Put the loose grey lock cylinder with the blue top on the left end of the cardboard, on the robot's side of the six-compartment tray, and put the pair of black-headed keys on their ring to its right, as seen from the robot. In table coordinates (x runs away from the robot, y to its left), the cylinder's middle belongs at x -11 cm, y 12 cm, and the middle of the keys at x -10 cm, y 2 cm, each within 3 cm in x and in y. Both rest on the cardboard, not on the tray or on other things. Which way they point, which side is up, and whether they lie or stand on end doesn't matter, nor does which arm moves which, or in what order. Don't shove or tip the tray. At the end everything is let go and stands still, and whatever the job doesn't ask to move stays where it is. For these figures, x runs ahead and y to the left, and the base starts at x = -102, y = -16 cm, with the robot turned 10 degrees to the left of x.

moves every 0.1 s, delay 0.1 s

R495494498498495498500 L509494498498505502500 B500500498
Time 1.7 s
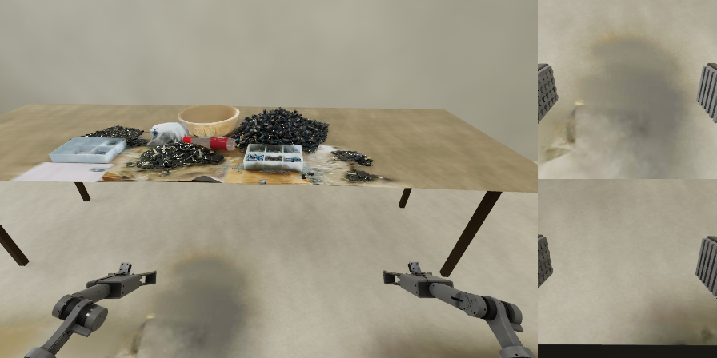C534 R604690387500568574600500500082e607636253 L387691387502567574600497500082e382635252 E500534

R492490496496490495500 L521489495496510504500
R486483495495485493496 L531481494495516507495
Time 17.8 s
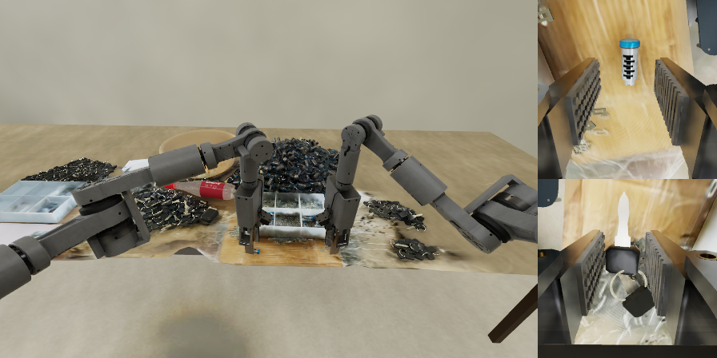C534 R538636370501600500480500598025e592582333 L483638371500600500474500404035e422569334 E500534

R500497501 Le496496502
hold
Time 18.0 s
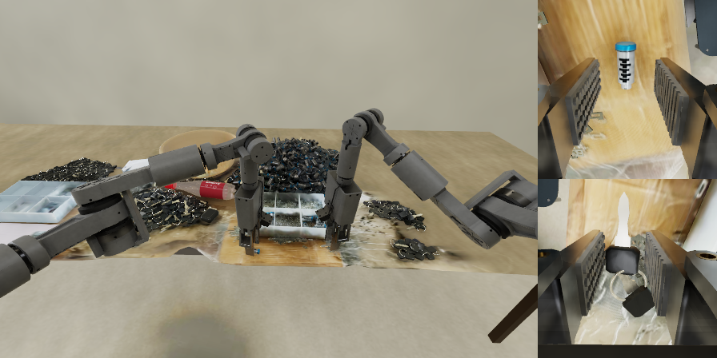C534 R537635370501600501479499598025e592582333 L483639371500600499473499404035e422568335 E500534

hold
hold
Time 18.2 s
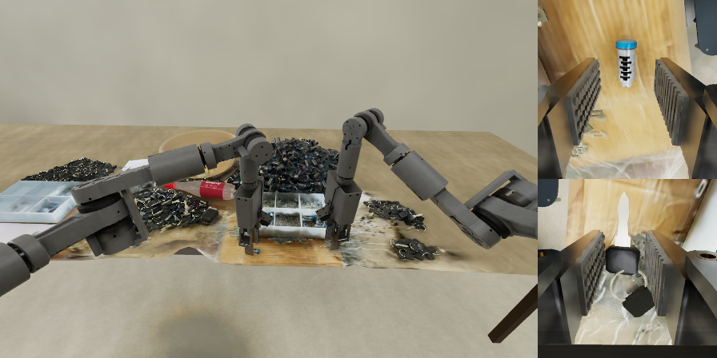C534 R538635370501600501480499598025e592581333 L483639371500600499473499404035e422568335 E500534

L501506500
L502512500500501499500
L501511500
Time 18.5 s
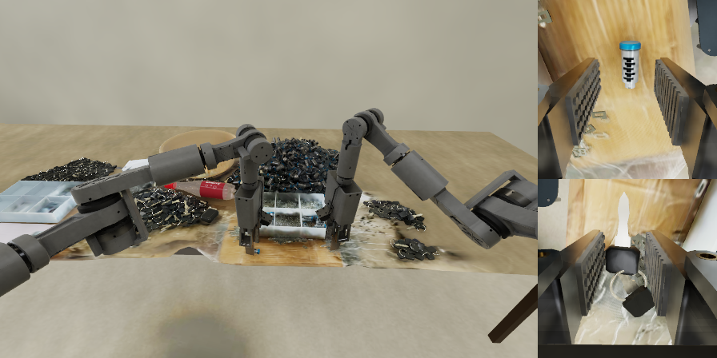C534 R538635370501600501480499598025e592581333 L483641371501600500473500404035e421569335 E500534

L500508499
L500504500500501500464
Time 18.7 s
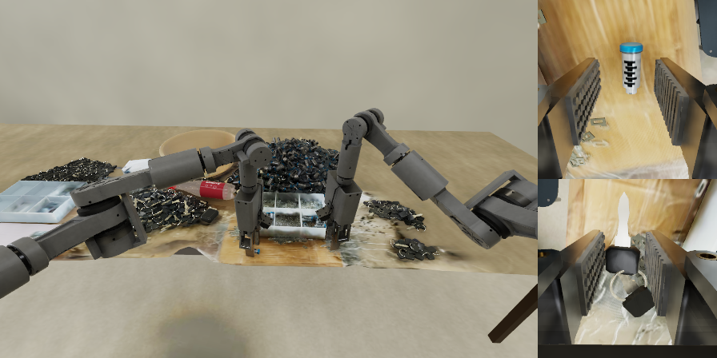C534 R538635370501600501480499598025e592581333 L483642372501600500473500404035e421570334 E500534

L500501500500501500464
L500501500500500500475
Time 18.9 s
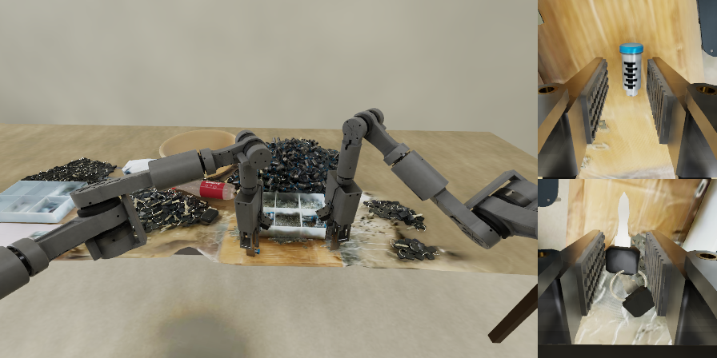C534 R538635370501600501480499598025e592581333 L483642372501600500472500404013e421570334 E500534

L500501500500500500488
L500500499500500500488
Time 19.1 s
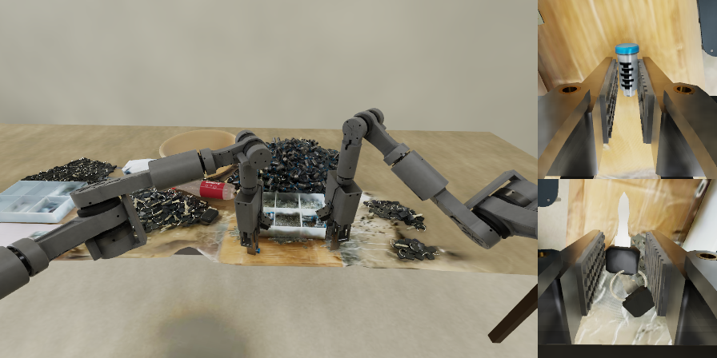C534 R538635370501600501480499598025e592581333 L483642372501600500472500404013e421570334 E500534

L500500500500500500488
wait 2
L500493499
L500485499
L500480501
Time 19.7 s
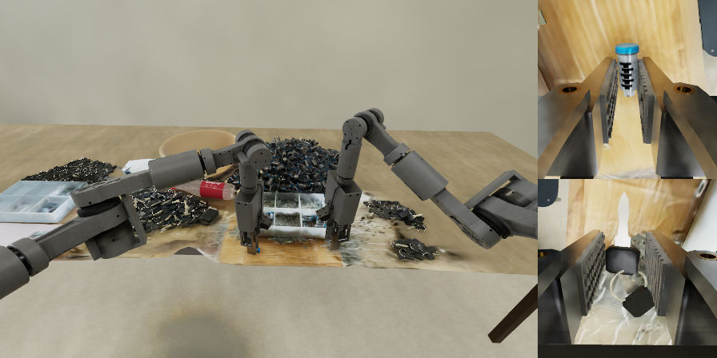C534 R538635370501600501480499598025e592581333 L484641371501600500472500404013e421569335 E500534

L500478501
L501487501e498487504
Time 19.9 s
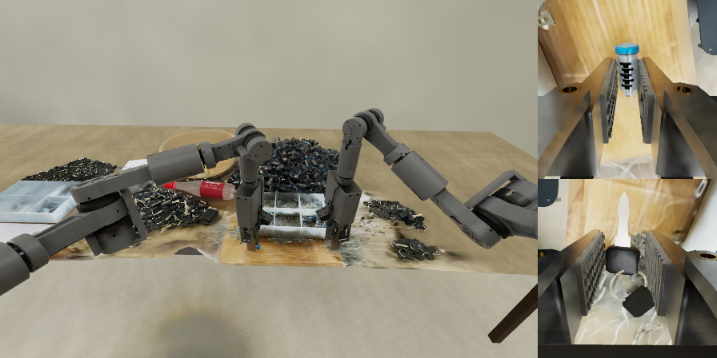C534 R538635370501600501480499598025e592581333 L483636371501600500472500404013e421566335 E500534

L501497500e498493502
hold
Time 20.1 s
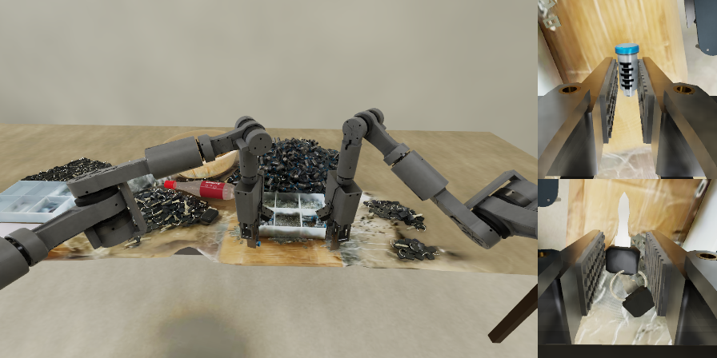C534 R538635370501600501480499598025e592581333 L484635371501600500472500404013e421565336 E500534

hold
hold
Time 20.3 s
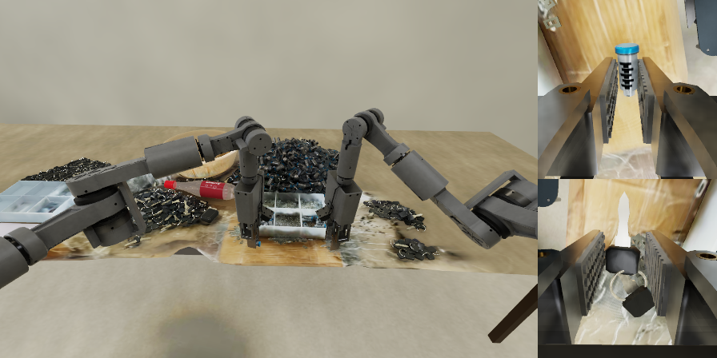C534 R538635370501600501480499598025e592581333 L484635371501600500472500404013e420565336 E500534

hold
L491500505
L482501509
L475506512
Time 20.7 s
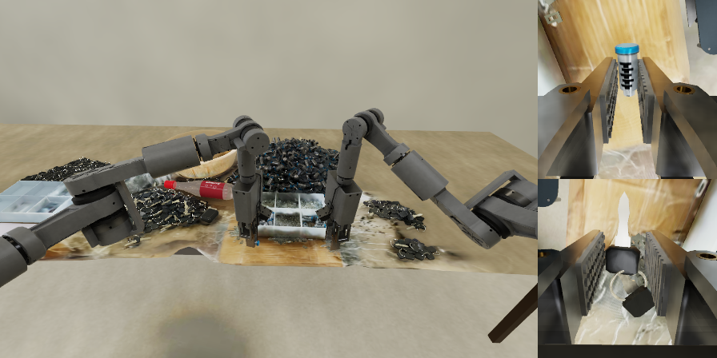C534 R538635370501600501480499598025e592581333 L480635373501600500472500404013e418565337 E500534

L472511513
L480516509
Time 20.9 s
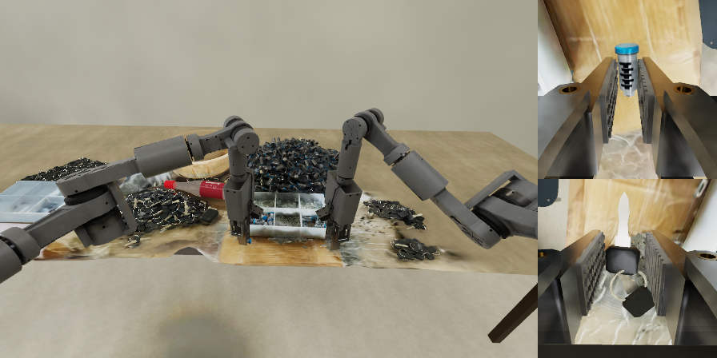C534 R538635370501600501480499598025e592581333 L474637376500600500472500404013e414566337 E500534

L490518504
L496513501
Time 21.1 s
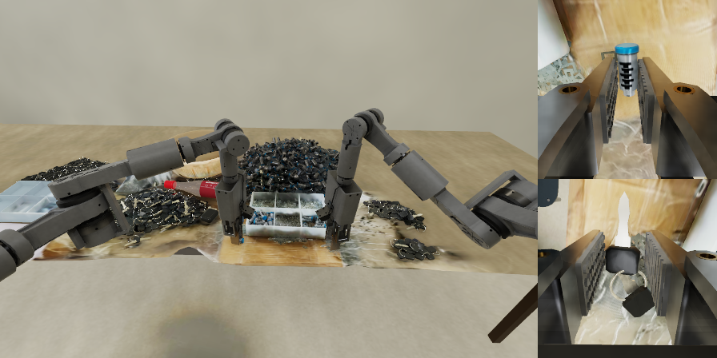C534 R538635370501600501480499598025e592581333 L471640378501600500473501404013e411568337 E500534

L499508500
L499504500
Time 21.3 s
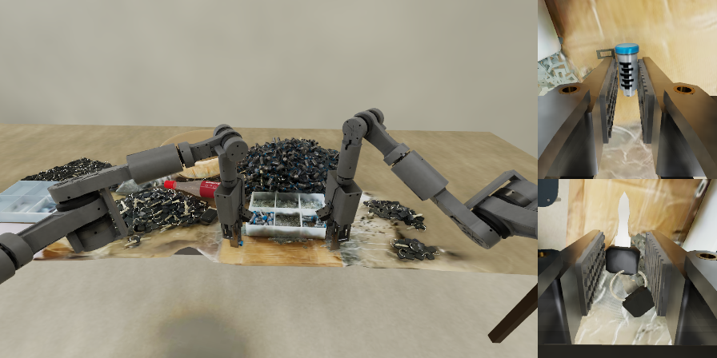C534 R538635370501600501480499598025e592581333 L471642377501600500472500404013e411569337 E500534

hold
hold
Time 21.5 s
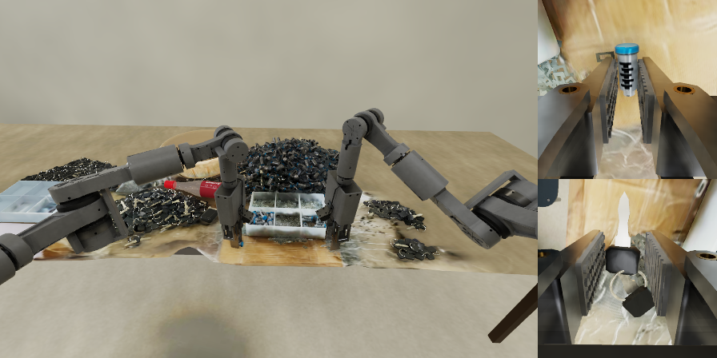C534 R538635370501600501480499598025e592581333 L471642377501600500472500404013e411569337 E500534

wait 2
L500500500500500501516
L500500500500500501516
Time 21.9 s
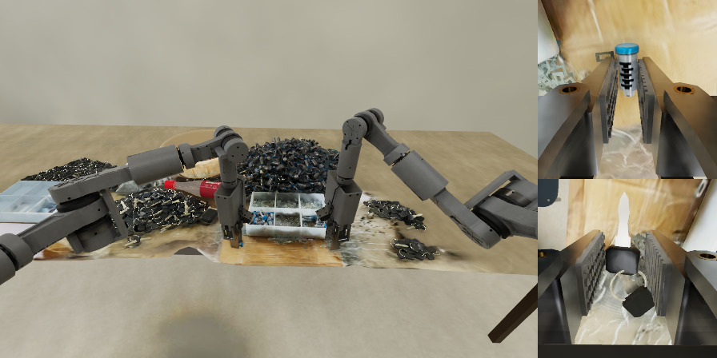C534 R538635370501600501480499598025e592581333 L471642377501600500472500404013e411569337 E500534

L501500500500500500515
L500500500500500500506
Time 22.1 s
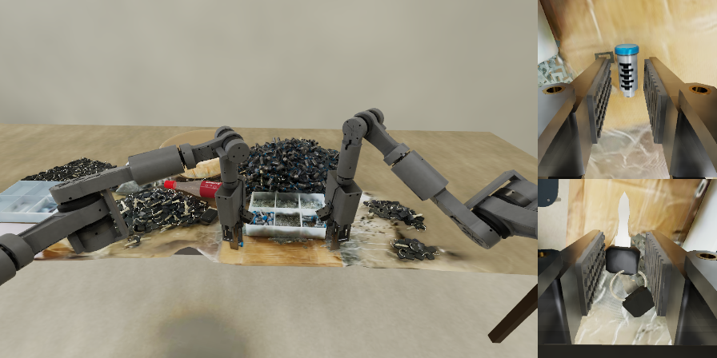C534 R538635370501600501480499598025e592581333 L471643377500600500472500404026e411569337 E500534

hold
hold
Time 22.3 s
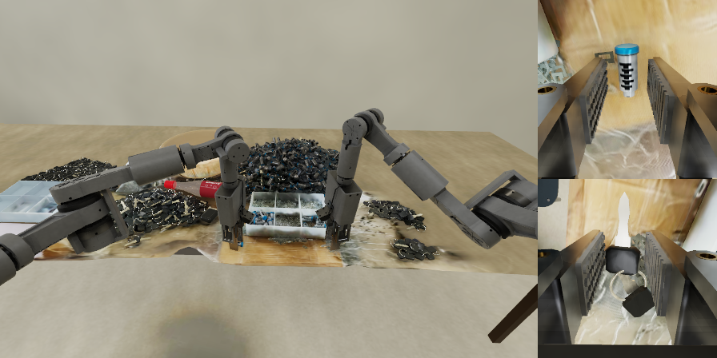C534 R538635370501600501480499598025e592581333 L471643377500600500472500404026e411569337 E500534

hold
R489500501500503500490
R479500501500506501490
R468500501500508501490 L500491500
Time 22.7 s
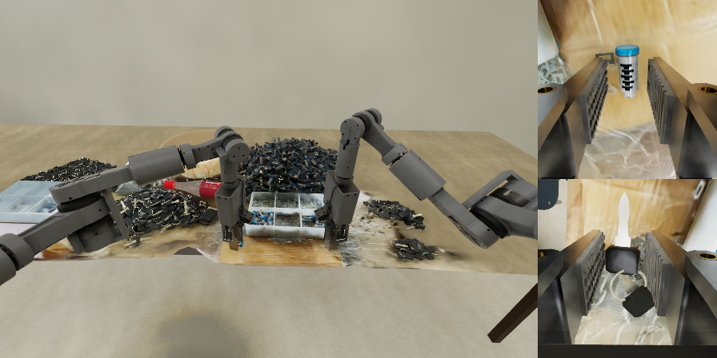C534 R534635371500600501484499599025e588581333 L471643377500600500472500404026e411569337 E500534

R463501502499510500490 L501483500
R453500502499510500490 L495474499
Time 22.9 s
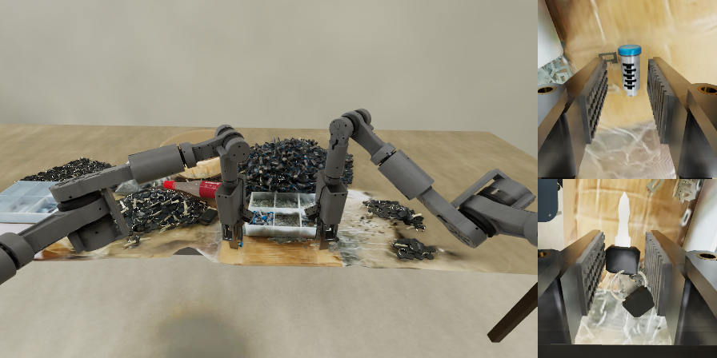C534 R526635371500600500492500600025e581580333 L471640377500600500472500404026e411568337 E500534

R446500502500510500490 L488468497
R446501501500510500490 L474473494
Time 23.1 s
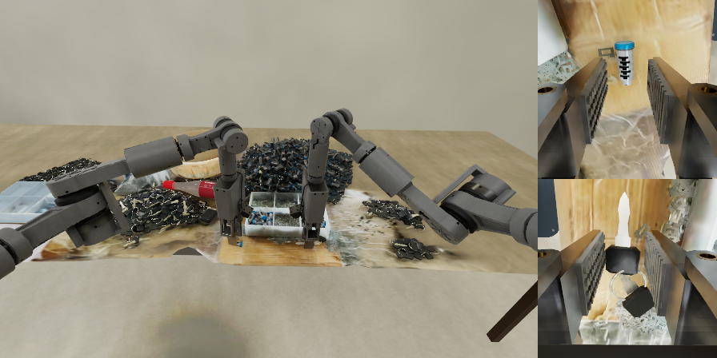C534 R515635373500600501501499600025e571577333 L469633376500600500472500404026e408565338 E500534

R448501501499510500490 L462480491
R456504500499508500490 L461486491
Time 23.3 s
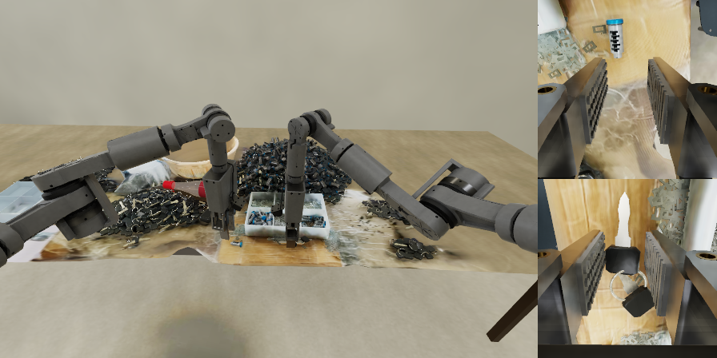C534 R504636374500600501509499600025e560572331 L461628374500600501472500404026e401564339 E500534

R462506499500506500490 L463489492
R476511499 L471491494
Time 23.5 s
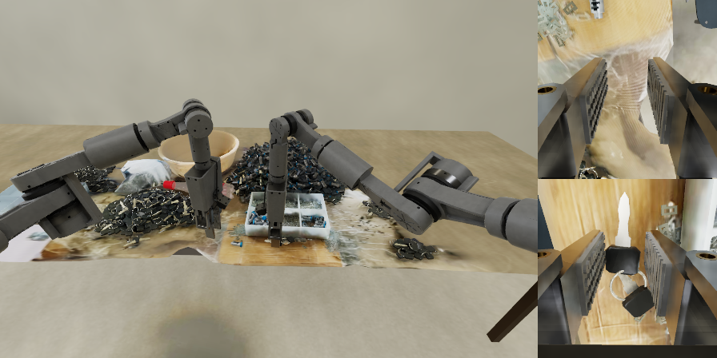C534 R496637374500600501514499599025e553568329 L453626373500600501472501404026e393564339 E500534

R489517499 L479494495
R495513499 L490497497e491506498
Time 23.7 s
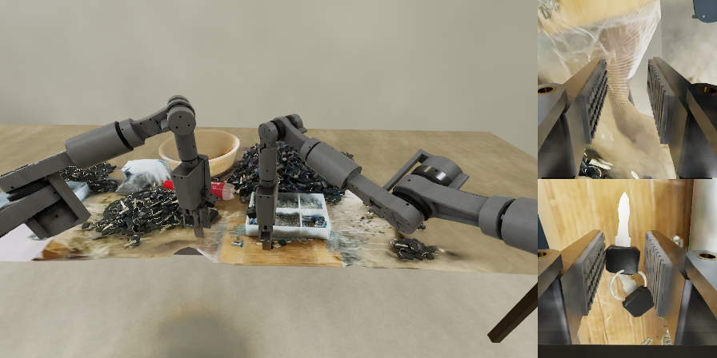C534 R492640374500600501514499599025e549567328 L449624372500600501472501404026e389565339 E500534

R499507499 L497499500e499505499
R500503500
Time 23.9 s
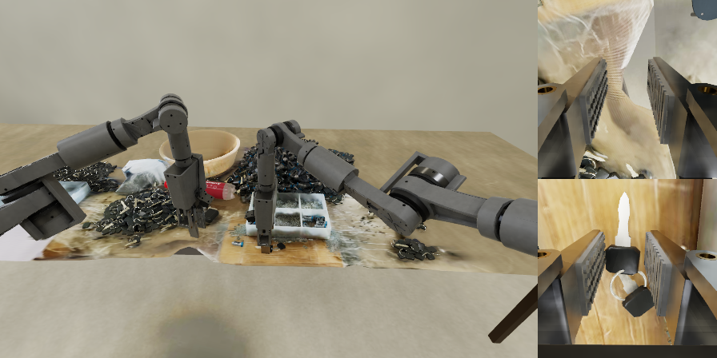C534 R493642374500600501515499599025e548567327 L447624372500600501472501404026e387565339 E500534

Re503497502
Re503497502
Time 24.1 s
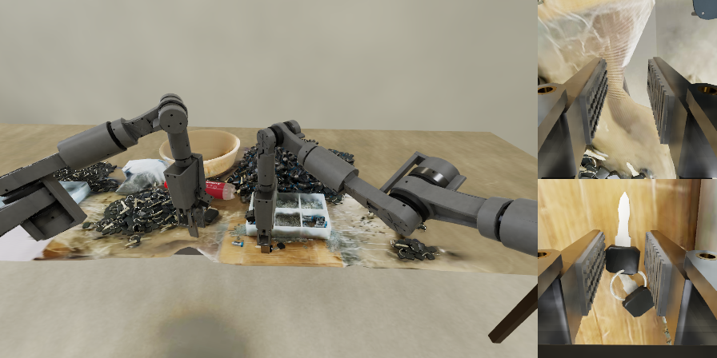C534 R492642374500600501514499599025e549567327 L447624372500600501472501404026e388566339 E500534

hold
hold
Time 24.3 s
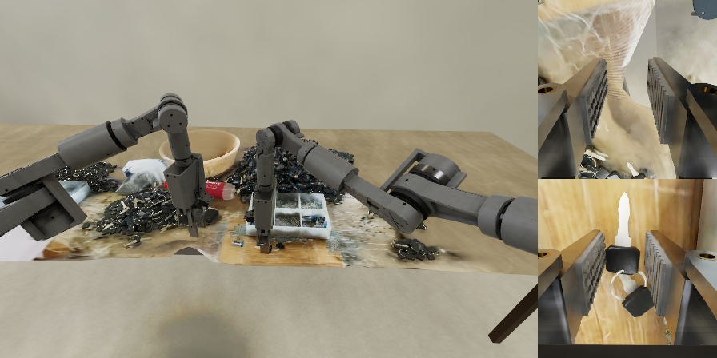C534 R492642374500600501514499599025e549566328 L447624372500600501472501404026e388566339 E500534

hold
R500500500500500500516
R500501500500500500516
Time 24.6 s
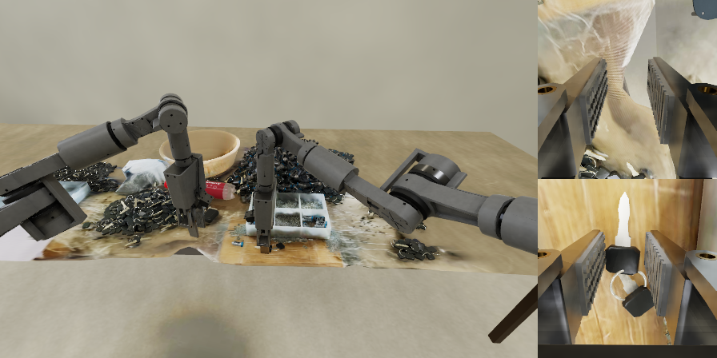C534 R492642374500600501514499599025e549566328 L447624372500600501472501404026e388566339 E500534

R500500500500500500515
R500500500500500500507
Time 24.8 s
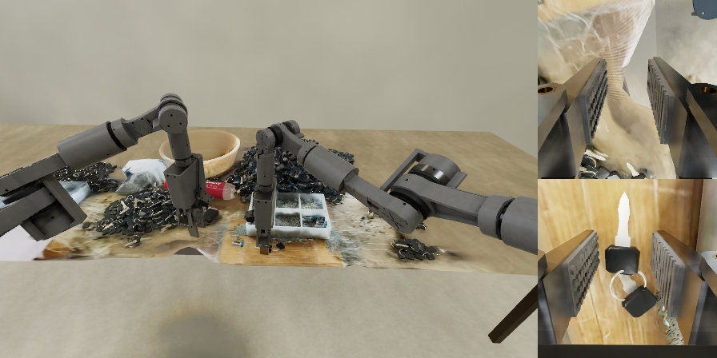C534 R492642374500600501514499599038e549566328 L447624372500600501472501404026e388566339 E500534

hold
hold
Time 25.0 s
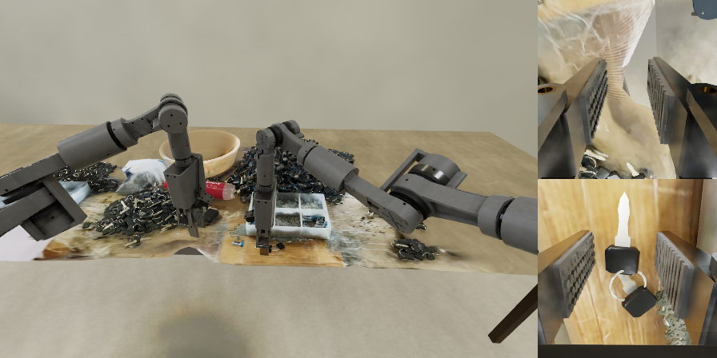C534 R492642374500600501514499599039e549566328 L447624372500600501472501404026e388566339 E500534

hold
R500493500
R500485500
R502477499
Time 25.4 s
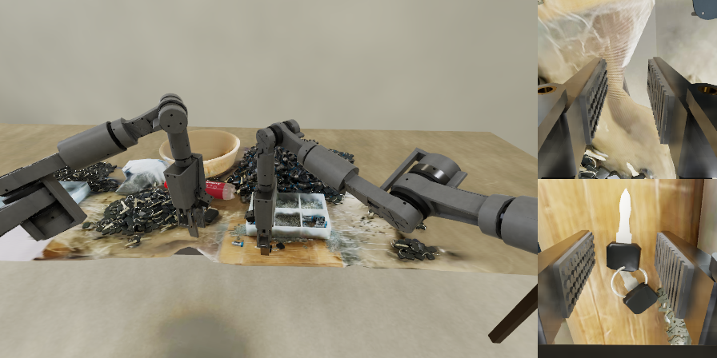C534 R493640373500600500514500599039e549565328 L447624372500600501472501404026e388566339 E500534

R503471499
R507471498
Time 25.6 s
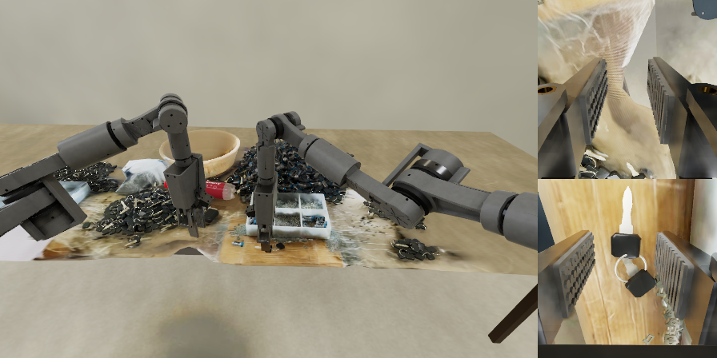C534 R493634373501600500514500599039e550564329 L447624372500600501472501404026e388566339 E500534

R510472495
R510479496
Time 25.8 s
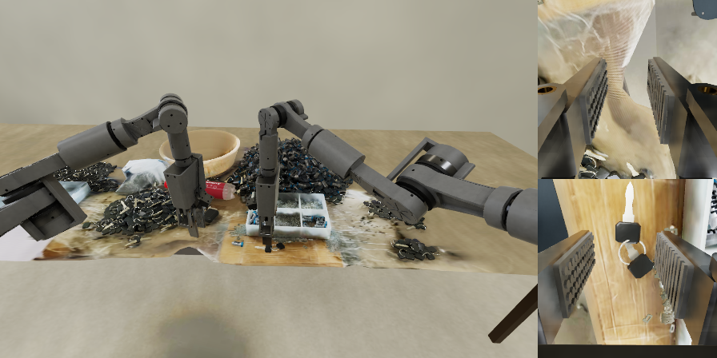C534 R495627372500600500514500599039e552563330 L447624372500600501472501404026e388566339 E500534

R508485497
R505493498e509497505
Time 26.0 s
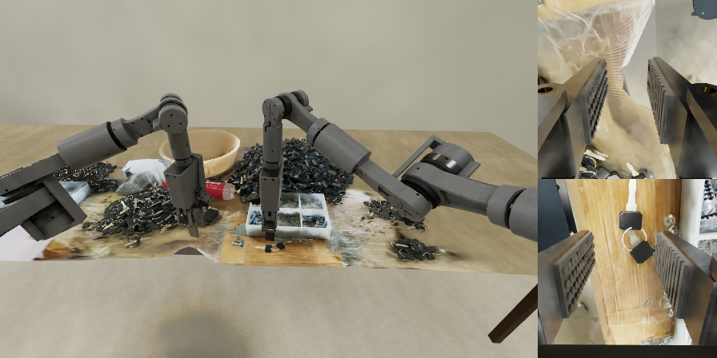C534 R497624371500600501514499599039e554563331 L447624372500600501472501404026e388566339 E500534

Re506497503
hold
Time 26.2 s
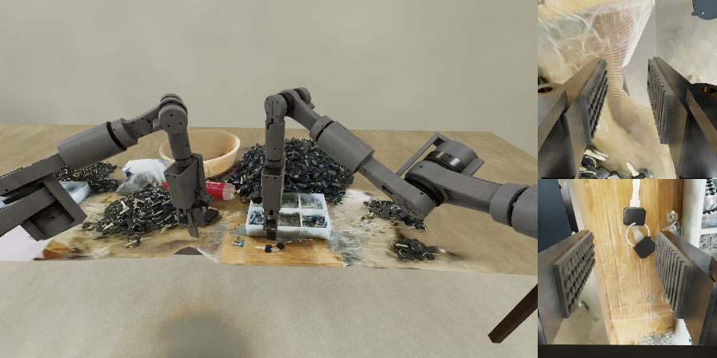C534 R497624370500600500514500599039e555562332 L447624372500600501472501404026e388566339 E500534

hold
hold
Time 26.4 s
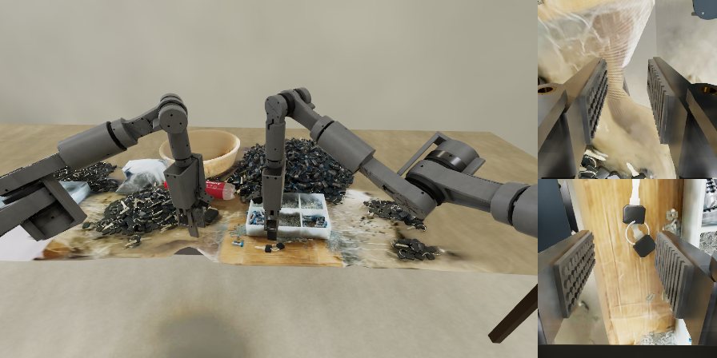C534 R497624370500600500514500599039e555562332 L447624372500600501472501404026e387566339 E500534

hold
hold
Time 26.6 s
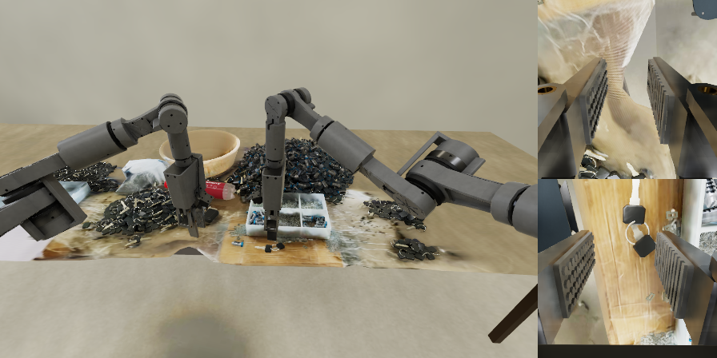C534 R497624370500600500514500599039e555562332 L447624372500600501472501404026e387566339 E500534

hold
hold
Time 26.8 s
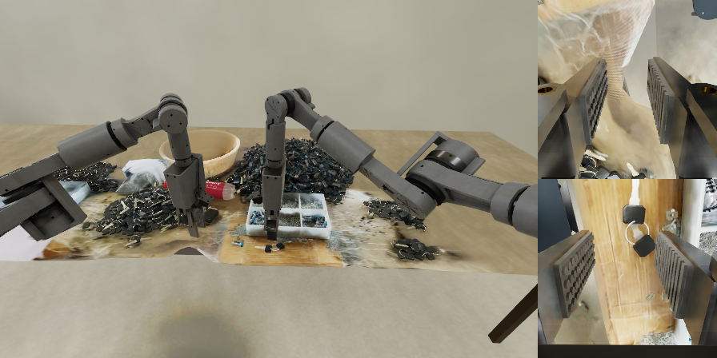C534 R497624370500600500514500599039e555562332 L447624372500600501472501404026e388566339 E500534

hold
hold
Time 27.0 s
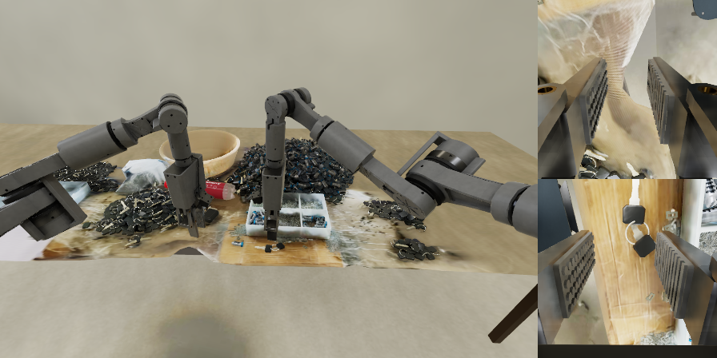C534 R497624370500600500514500599039e555562332 L447624372500600501472501404026e388566339 E500534

hold
hold
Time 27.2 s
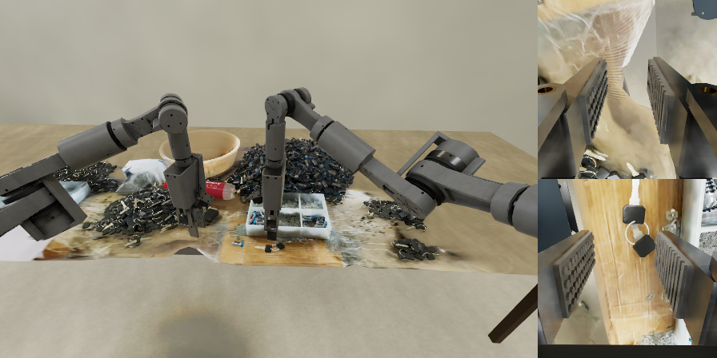C534 R497624370500600500514500599039e555562332 L447624372500600501472501404026e387566339 E500534

hold
hold
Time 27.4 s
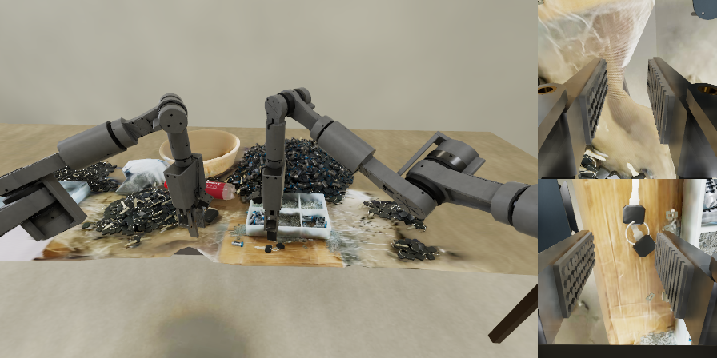C534 R497624370500600500514500599039e555562332 L447624372500600501472501404026e387566339 E500534

done
